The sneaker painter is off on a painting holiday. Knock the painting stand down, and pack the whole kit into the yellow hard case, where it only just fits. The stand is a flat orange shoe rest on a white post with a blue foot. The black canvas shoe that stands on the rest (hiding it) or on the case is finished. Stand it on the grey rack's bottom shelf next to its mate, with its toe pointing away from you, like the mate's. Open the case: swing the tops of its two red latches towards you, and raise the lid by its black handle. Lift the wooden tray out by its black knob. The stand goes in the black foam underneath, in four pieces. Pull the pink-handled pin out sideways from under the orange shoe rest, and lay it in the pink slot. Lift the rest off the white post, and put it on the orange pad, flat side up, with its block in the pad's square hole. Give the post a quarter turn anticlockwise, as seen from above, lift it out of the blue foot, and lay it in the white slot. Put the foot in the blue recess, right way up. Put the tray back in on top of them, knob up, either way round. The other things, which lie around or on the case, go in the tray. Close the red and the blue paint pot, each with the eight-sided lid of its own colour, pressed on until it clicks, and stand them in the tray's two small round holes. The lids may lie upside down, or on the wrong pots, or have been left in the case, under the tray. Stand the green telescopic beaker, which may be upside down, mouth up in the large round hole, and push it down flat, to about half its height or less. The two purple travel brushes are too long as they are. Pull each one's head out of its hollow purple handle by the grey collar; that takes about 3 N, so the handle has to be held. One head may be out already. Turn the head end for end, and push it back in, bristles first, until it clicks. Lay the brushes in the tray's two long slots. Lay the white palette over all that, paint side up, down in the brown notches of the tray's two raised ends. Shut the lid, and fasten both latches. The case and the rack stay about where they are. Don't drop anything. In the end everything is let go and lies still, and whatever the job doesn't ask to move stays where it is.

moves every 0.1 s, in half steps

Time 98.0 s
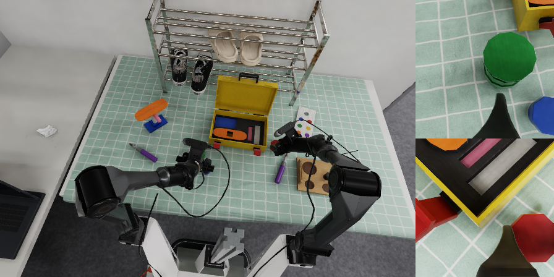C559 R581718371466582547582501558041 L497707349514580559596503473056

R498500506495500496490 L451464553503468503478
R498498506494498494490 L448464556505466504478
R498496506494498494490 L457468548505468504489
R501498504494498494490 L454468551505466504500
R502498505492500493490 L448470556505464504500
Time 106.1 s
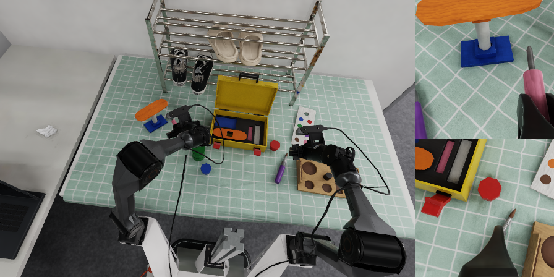C559 R593691352494584554599499512056 L475703384455567559585512552016

R499508496 L599502502500524494490
R500504500 L599502502501524492490
L602502500501526492490
L602500500501526492490
L602500500500526494490
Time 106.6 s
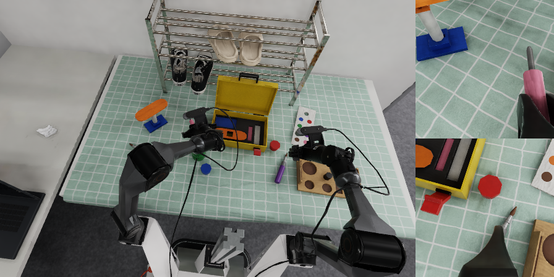C559 R593692351494584553599500512056 L493703384468568566592508537016

L603502503500526494490
L603504503502526494490
L602506500502526494490
L602508500503526492490
L604506501503526492490
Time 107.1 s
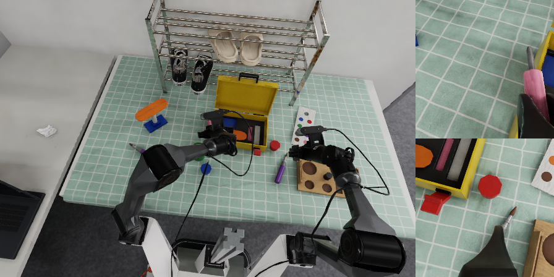C559 R593692351494584553599499512056 L510705384480568570597504524016

L601506502502526494490
L601506502502528494490
L602508500502528494490
L602510500502526494490
L603510499505526493490
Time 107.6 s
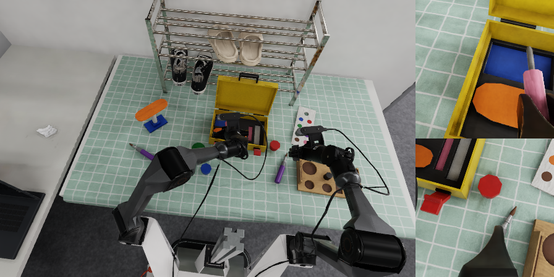C559 R593692351494584553599500512056 L530708385495568573600500507016

L603512497503528492490
L601510496503528492490
L598508499504526495490
L588506498502524494490
L576504495502520494490
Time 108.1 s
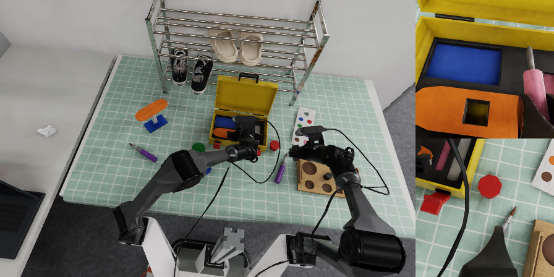C559 R593692351494584553599499512056 L546711385508566574600498491016

L563504495500516494490
L554502496500514494490
L542500496499510496490
L532504494499508497490
L524508492498506499490
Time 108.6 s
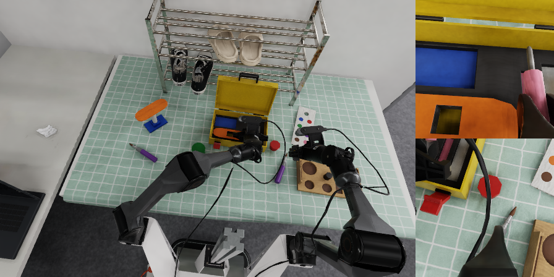C559 R593692351494584553599499512056 L552713386512566574599497486016

L522512491498506499490
L522514493498506499490
L522512493
L522512493499506497490
L520506492
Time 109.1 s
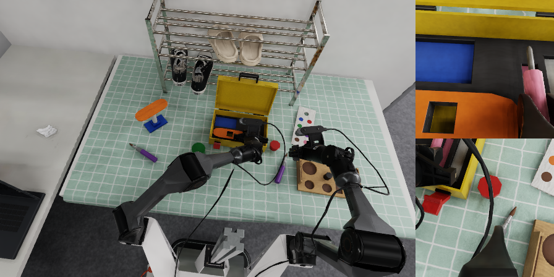C559 R593692351494584553599499512056 L553717385512567573599499485016

L519500494
L517496495
L517496495
L517496495
L517496495
L515494495
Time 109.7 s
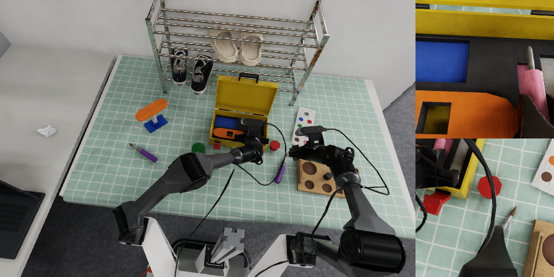C559 R593692351494584553599499512056 L554717385513567573599498484016

L510496497
L505498498
hold
hold
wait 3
L498508499499498502490
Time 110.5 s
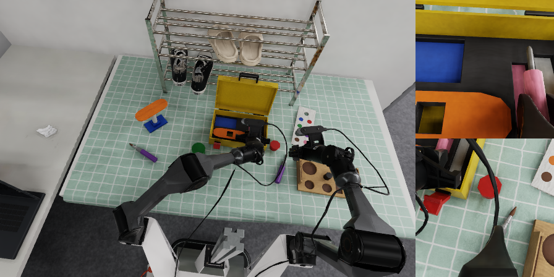C559 R593692351494584553599499512056 L556717384515567573598497483016

L496512499
L494514498
L494516498499498504490
L494518498
L492520497
L494518498
L492518497
L491518495498498506490
L492518493495498507490
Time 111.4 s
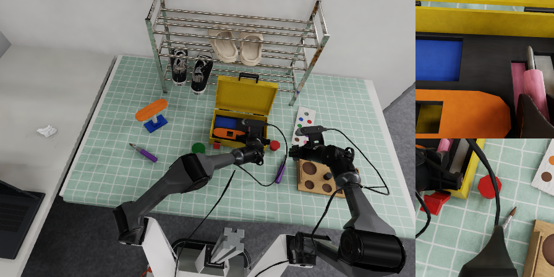C559 R593692351494584553599499512056 L556718384515567573598497482016

L492516493495498507490
L492516493496498505490
L492516493
L492516493
L492516493
L491516495
L493514495
L493514495
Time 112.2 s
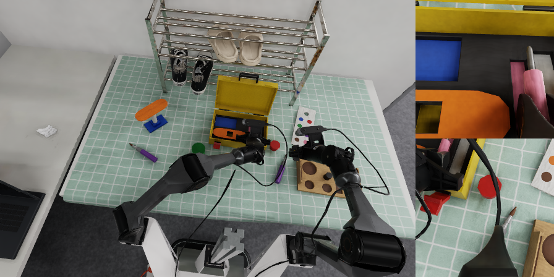C559 R593692351494584553599499512056 L556718384515568572598498482016

L493512495
L495512496
L495512496
L495510496
L497510497
L497510497
L497510497
L497510497
L497510497
L497510497
L497508497
L497508497
L497508497
L499498497500500500490
L501488498501500498490
L498486499494500500490
L497484501487500500490
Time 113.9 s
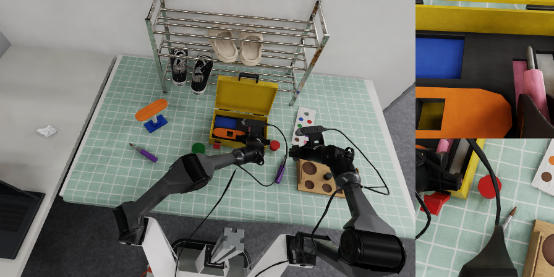C559 R593692351494584553599499512056 L556718384513568572599499483016

L497486501478502503490
L499486502471502503490
L502484507474504501490
L503480510478504501490
L502476513490504499490
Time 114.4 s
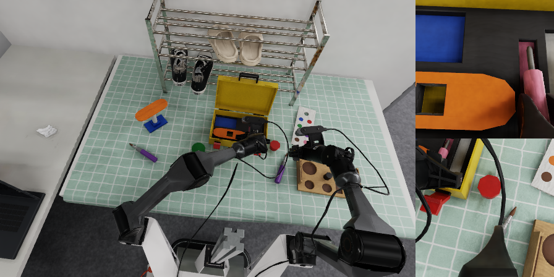C559 R593692351494584553599499512056 L555720381509582556599500484016

L503472516
L504470518504502495490
L504470518504502495490
L503470520506502494490
L505470521506502494490
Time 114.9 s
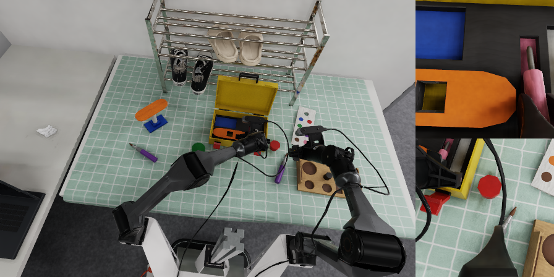C559 R593692351494584553599499512056 L555720381509583554599500484016

L504472518506502494490
L503474516506502496490
L504476512504502495490
L505478510504500495490
L506480506
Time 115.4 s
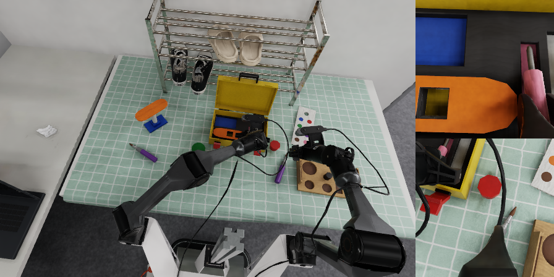C559 R593692351494584553599499512056 L554719382509583555599500483016

L508484503
L504490501
L502494501
hold
hold
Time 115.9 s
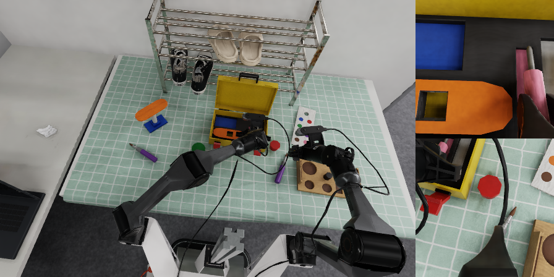C559 R593692351494584553599499512056 L555717383511582556599499483016

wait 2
L498506499
L498512499499500502490
L498518499
L494522498498500506490
L494522498
L494520498
L496520505499500502490
L497518509502500501490
L497518508
